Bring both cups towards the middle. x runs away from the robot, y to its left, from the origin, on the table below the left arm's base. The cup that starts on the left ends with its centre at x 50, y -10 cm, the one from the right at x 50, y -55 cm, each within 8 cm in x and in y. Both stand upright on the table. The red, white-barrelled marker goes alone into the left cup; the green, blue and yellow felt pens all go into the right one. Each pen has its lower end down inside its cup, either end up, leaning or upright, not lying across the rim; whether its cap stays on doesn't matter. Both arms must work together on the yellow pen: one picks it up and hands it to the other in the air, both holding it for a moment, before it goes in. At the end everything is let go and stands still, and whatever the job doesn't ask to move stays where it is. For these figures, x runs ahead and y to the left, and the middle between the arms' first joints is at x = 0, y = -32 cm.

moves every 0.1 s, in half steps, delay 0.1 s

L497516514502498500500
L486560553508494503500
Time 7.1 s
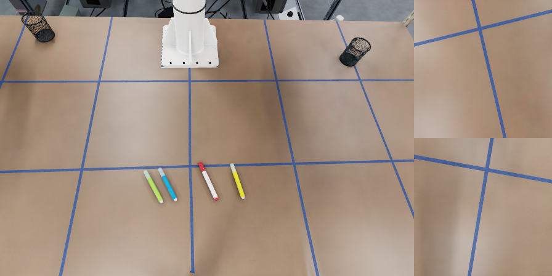C565 R291650346492600503402493481087 L696639367504600504402503520087

L472616614518488504500
L459666691527482507500
L466642669526484505500
L465650730532480503500
L477604679524486503500
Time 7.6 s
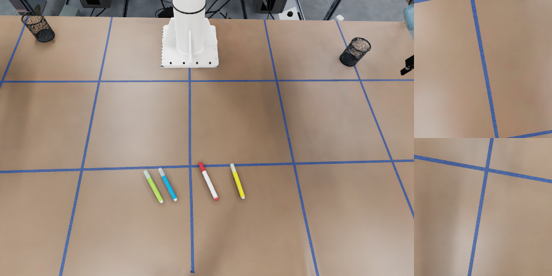C565 R291650346492600503402493481087 L693656384501599514401499514087

L481602733532482501500
L488584776536478498500
L493560731530482497500
L503538748535480496500
L509512730533482495500
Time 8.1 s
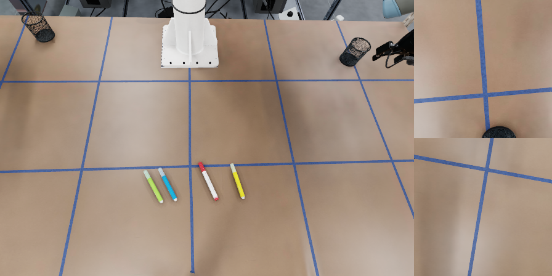C565 R291650346492600503402493481087 L690671419499595530400498504087

L511498694527486495500
L509492638519490496500
L507492585512494497500
L503494545506496499500
L502496520
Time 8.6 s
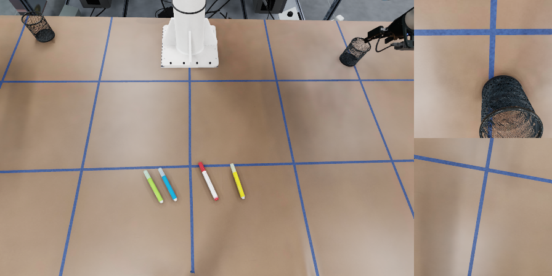C565 R291650346492600503402493481087 L691672446498591542400500497087

L501498510
L500498504
hold
R504510517502498502500
R518532560510490505500
R535556624519478510500
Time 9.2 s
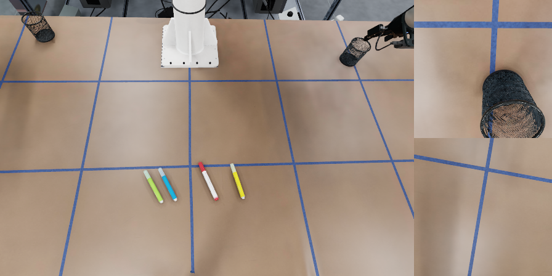C565 R291651346492600504402493481087 L691672447498591542400500496087

R549570694528466517500
R557566754536454522500
R543546712530462517500
R539522730532456520500
R533492731534454520500
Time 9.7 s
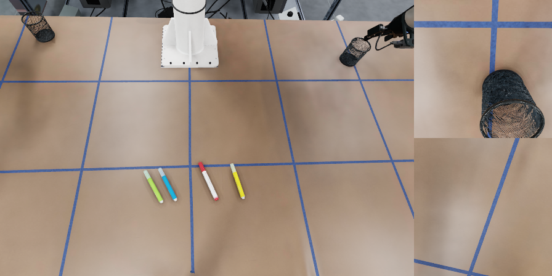C565 R298660374483597515407489464087 L691671447498591542400500496087

R531468731534450520500
R526450706532452520500
R519448659527460515500
R511458602517472510500
R506472557509484507500
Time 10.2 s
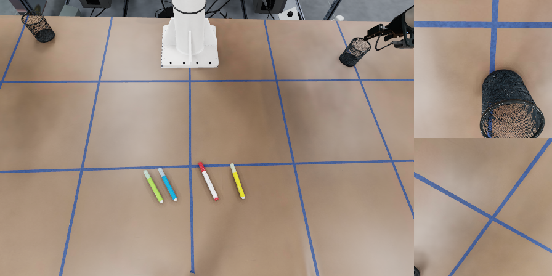C565 R303657405469592525420489441087 L691671447498591542400500496087

R503484528506492503500
R503492512
R501496506
R500496504
hold
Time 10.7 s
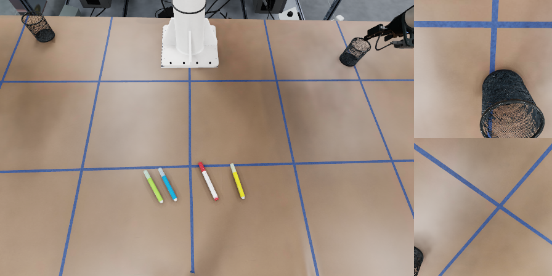C565 R303654410466590527423489437087 L691671447498591542400500496087

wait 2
R502500502
R503506506502498502500
R509514513504496504500
R514522522505494507500
R519530532507490509500
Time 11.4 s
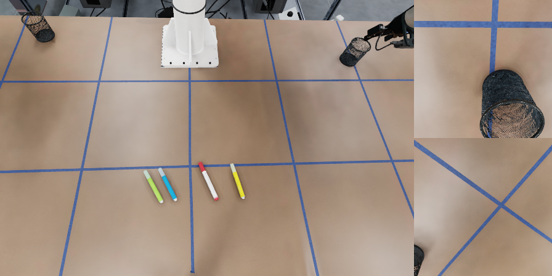C565 R304655412465589527424489436087 L691671447498591542400500496087

R524538543509488511500
R526544553511486511500
R529548566513484513500
R530550576515482514500
R529552586515480514500
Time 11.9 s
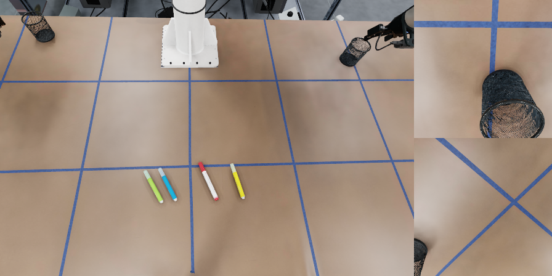C565 R308660418458586529428489431087 L691671447498591542400500496087

R528550594515478514500
R525546599515476512500
R523542607515476512500
R520536611515476510500
R516530612515478508500
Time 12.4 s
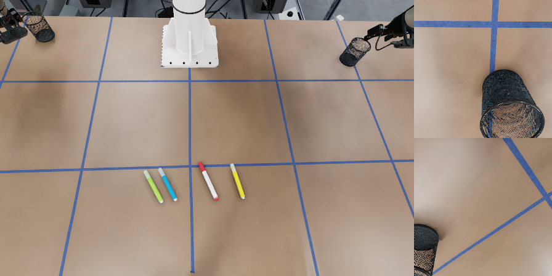C565 R312668434448580531439490422087 L691671447498591542400500496087

R512524614513478505500
R506518611514480503500
R503512607514482503500
R499506600514484503500
R496500592512486501500
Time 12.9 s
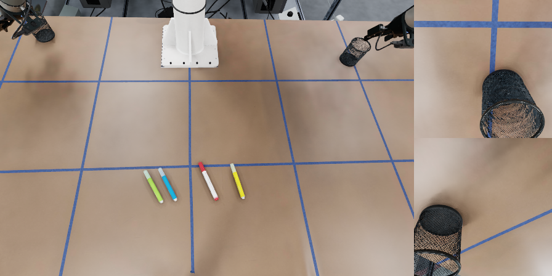C565 R314671449443576531447495416087 L691671447498591542400500496087

R493498582512488501500
R492496572510490501500
R494496558508492501500
R493496542506494501500
R495498526
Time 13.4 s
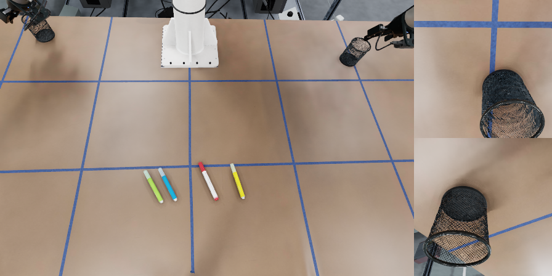C565 R313671461441574532452499412087 L691671447498591542400500496087

R497498514
R497500506
hold
hold
hold
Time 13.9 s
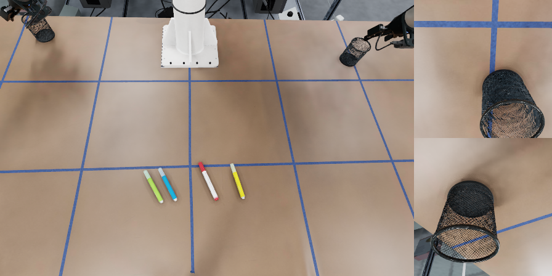C565 R313670464440574532453500412087 L691671447498591542400500496087

R496510500500500500461 L505510507500500500460
R494518499500500500461 L511518511500500500460
R492526499500500500461 L516528518500500500460
R492530501 L518530520
R494536501500500500472 L514536518500500500474
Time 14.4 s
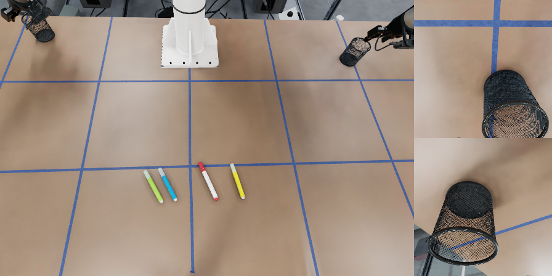C565 R312672463440574532453500412068 L692673448498591542400500496067

R496540502500500500487 L511540513500500500488
R498544500 L505544509
R500548500 L502546502
R502548500 L500548502
R502542502 L500540500
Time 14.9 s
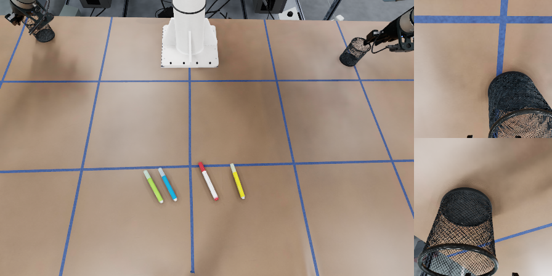C565 R311678463440574532453500411048 L694679450498591542400500496047

R502534502 L500532500
R502524502 L500524500
R502518500 L500516500
R502512500500500500460 L500512500500500500460
R502508500500500500460 L500508500500500500460
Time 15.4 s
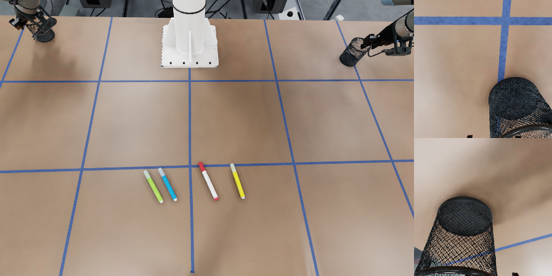C565 R311683463440574531454500411048 L694684450498591542400500496047

R502504502500500500460 L500504500500500500460
hold
R502502502500500500464 L500502500500500500465
R502502502500500500479 L498502500500500500479
R502502502500500500491 L498502500500500498490
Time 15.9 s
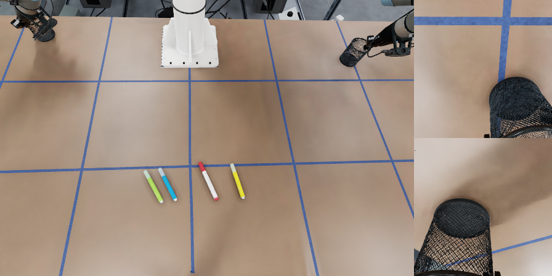C565 R311683463440574531454500411009 L694685450498591542400500496010

R502502500500500500491 L498500500500500498490
R502502500500500500492 L500500500500500500490
L498500498
R502490500 L500490500
R502478500 L500478500
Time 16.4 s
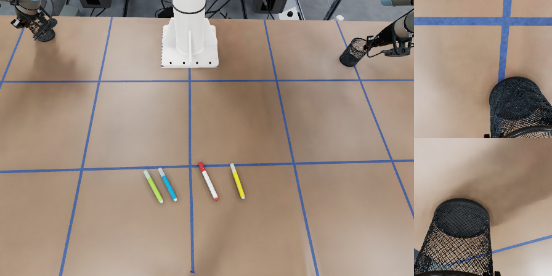C565 R311683463440573531454500411009 L694685450498591542400500496010

R504474498 L494468497
R504472496 L490462495
R507478495 L487462493
R507482495 L485464490
R507484495 L483466490
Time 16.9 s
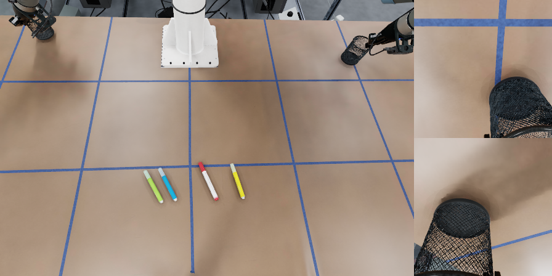C565 R312680463440574531454500411009 L693680449498591542400500496010

R505486494 L485470490
R505488494 L487474493
R505490494 L489476493
R505490494 L489478493
R505490494 L489480495
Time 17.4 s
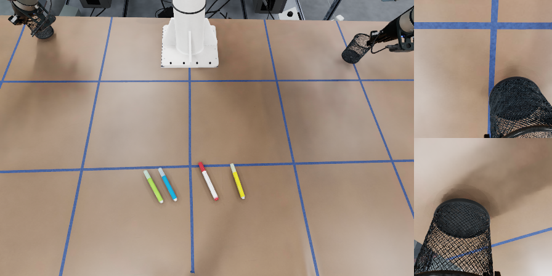C565 R313678462440574531454500411009 L691676447498591542400500496010

R502492496 L490482495
R502492496 L490484495
R502492496 L492484495
R502492496 L492486497
R502494496 L494486497
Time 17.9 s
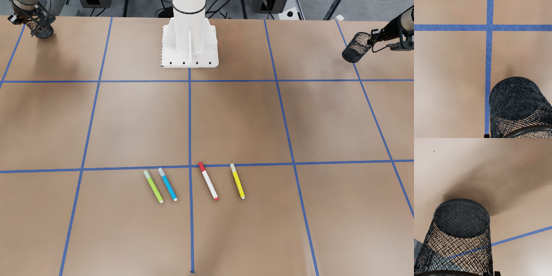C565 R313677462440574531454500411009 L689674446498591542400500496010

R502494498 L494488497
R502494498 L494490497
R502494498 L494490497
R500494498 L496492500
R500496498 L496492500
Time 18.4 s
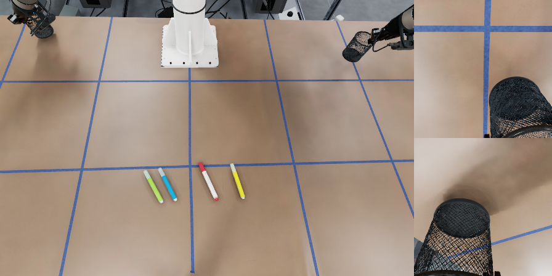C565 R313677461440574531454500411009 L688672445498591542400500496010

R500496498 L496492500
R502496498 L496492500
R502496498 L496492500
R502496498 L496492500
R500496498 L496492500
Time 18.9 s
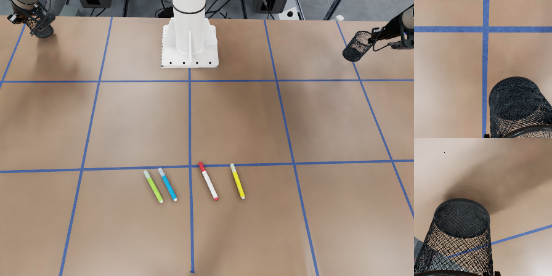C565 R314676461440574531454500411009 L688671445498591542400500496010

R500494498 L496492500
R500496498 L496492500
R500496498 L496492500
L498494500
L498496500
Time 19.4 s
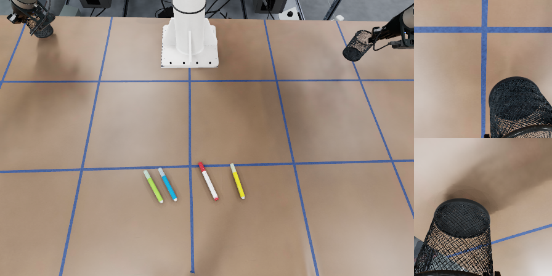C565 R314676461440574531454500411009 L687670445498591542400500496010

hold
hold
hold
L495502493
L483510472
L464522438
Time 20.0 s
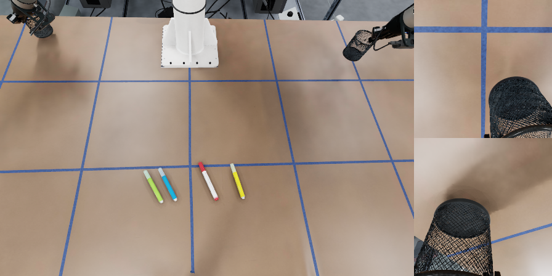C565 R314676461440574531454500411009 L687670444498591542400500496010

L437534397
L407544357
L375548321
L339546293
L367534335
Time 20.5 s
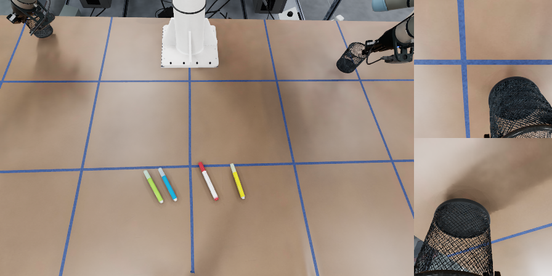C565 R314676461440574531454500411009 L674676425498591542400500496010

L340524322
L311512313
L343506350
L310494337
L281478333
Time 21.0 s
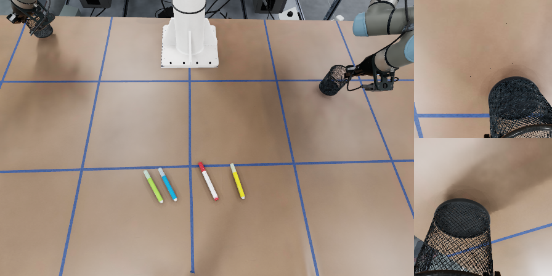C565 R314676461440574531454500411009 L652679400498591542400499496010

L321478368
L293462365
L275446369
L318454400
L299438402
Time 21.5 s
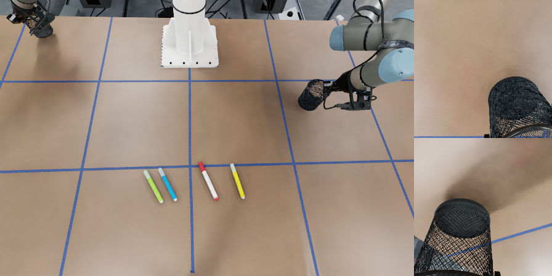C565 R314676461440574531454500411009 L622674379498591542400499496010

L294428411
L290416419
L298412430
L327420447
L369436464
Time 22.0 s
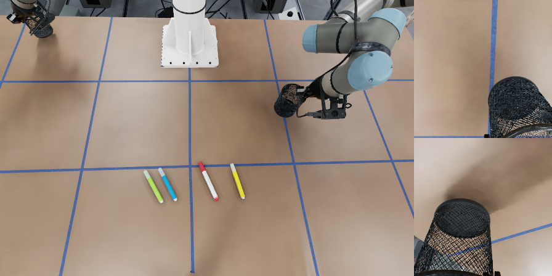C565 R314676461440574531454500411009 L591663365498591542400499496010

L416458479
L451476489
L474488495
L488496499
L494500499
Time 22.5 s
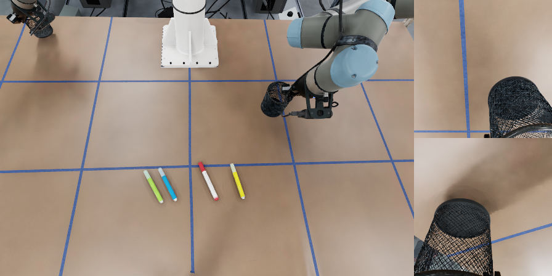C565 R314676461440574531454500411009 L578657361498591542400499496010

hold
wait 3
R504500498
R512502497
R525504491
R542504484498502502492
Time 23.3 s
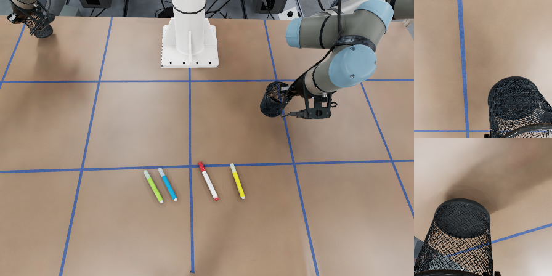C565 R314676461440574531454500411009 L578657361498591542400500496010

R559502474
R575498462498504504492
R588492449498504504492
R600482434498506504492
R605470419498508504492
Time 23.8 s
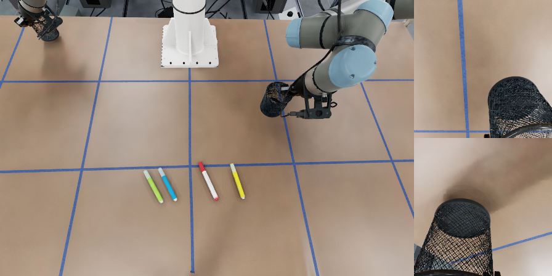C565 R324676455439573531453498412009 L578657361498591542400500496010

R609454405500510504492
R606438395500510504492
R601422388500512502492
R591406385502514500492
R579394386502514498492
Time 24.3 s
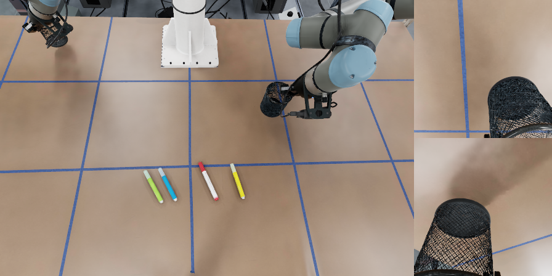C565 R339669442439572533449496414009 L578657361498591542400500496010

R568384391502516496492
R555380401502516496492
R543380414503516494492
R532386427503514494492
R522398442501512494492
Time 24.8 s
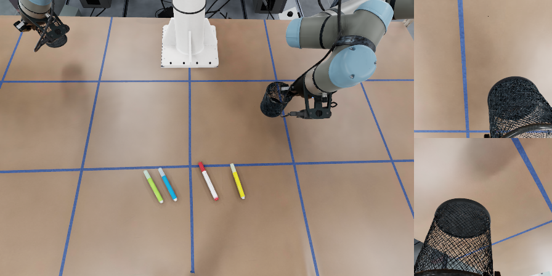C565 R349651425443573539442498419009 L578657361498591542400500496010

R515416455501510494492
R509438469500508496492
R506460483500506496492
R505476490
R502486496
